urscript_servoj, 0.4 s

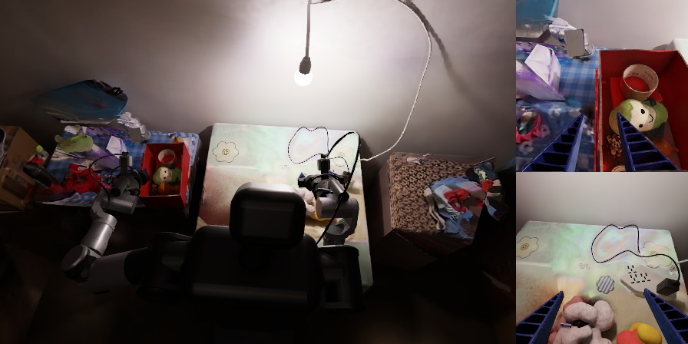R joints -10 -6 -7 -138 -15 86 -94, 440 -214 257, 81 14 -57, 16 -99 -2, 103. L joints 5 64 -3 -91 47 22 69, 456 521 157, 81 10 -57, 12 -99 0, 44. Camera -168 -14 1337, 48 2 -88, 7 -100 1
servoj([-0.1794, -0.1104, -0.1201, -2.4146, -0.2619, 1.4993, -1.6341]) # right
rq_move(0) # right
servoj([0.0817, 1.1198, -0.0450, -1.5854, 0.8186, 0.3882, 1.2120]) # left
rq_move(146) # left

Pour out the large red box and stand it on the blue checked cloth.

servoj([0.0258, 1.0760, -0.0926, -1.5024, 0.8023, 0.3584, 1.2413]) # left
rq_move(187) # left
